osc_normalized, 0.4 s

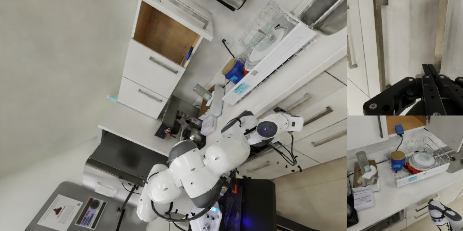R 568 -330 -117, 68 19 -71, 68 19 71, 3. Camera -12 -768 574, 50 85 -16, 30 -35 -89

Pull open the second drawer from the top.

[-0.015, -0.003, -0.393, 0.013, -0.016, 0.003, 0.17]
